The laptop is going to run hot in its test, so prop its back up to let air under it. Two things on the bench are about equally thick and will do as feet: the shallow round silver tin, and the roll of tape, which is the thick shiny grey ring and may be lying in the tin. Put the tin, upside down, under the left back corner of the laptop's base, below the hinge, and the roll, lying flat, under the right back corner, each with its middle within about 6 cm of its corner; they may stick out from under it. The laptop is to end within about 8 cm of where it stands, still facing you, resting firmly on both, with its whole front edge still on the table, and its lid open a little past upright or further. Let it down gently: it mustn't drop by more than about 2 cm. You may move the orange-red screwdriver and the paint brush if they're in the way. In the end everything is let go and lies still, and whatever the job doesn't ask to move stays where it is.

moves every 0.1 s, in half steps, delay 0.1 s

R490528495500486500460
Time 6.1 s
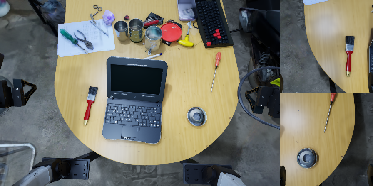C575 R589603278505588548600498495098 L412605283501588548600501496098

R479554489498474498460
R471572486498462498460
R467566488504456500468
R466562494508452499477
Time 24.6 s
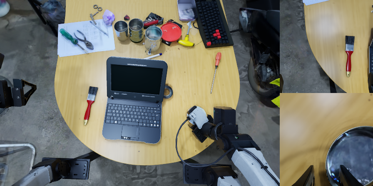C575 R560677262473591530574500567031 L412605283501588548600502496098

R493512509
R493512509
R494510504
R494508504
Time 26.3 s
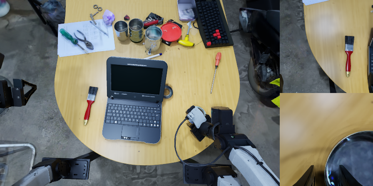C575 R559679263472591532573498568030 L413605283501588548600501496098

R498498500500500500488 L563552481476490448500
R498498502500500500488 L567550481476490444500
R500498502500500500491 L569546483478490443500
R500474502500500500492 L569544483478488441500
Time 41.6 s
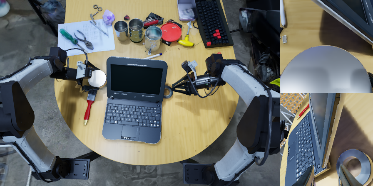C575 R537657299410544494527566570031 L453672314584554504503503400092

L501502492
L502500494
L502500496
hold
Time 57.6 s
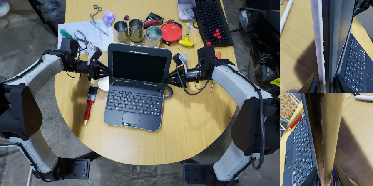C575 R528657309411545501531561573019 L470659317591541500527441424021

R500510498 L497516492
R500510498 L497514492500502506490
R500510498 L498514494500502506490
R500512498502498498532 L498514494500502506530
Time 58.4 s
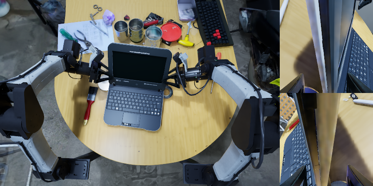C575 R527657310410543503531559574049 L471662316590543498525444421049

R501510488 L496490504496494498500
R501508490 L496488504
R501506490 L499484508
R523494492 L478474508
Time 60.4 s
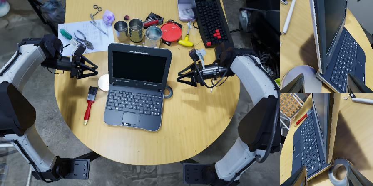C575 R541648308410544500530560574049 L456650316590543498526442423049

hold
hold
hold
hold
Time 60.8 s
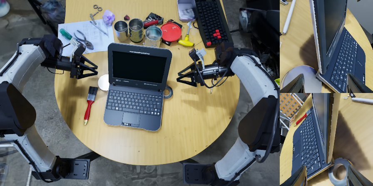C575 R541648308411545500530560574049 L456650316590543498526442423049

hold
hold
hold
hold
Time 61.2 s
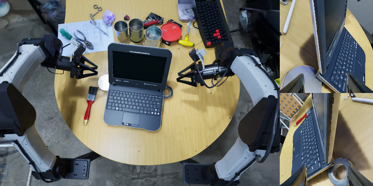C575 R541648308411545500530560574049 L456650316590543498526442423049

hold
hold
hold
hold
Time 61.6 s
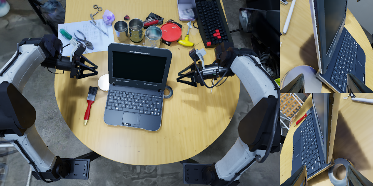C575 R541648308411545500530560574049 L456650316590543498526442423049

done
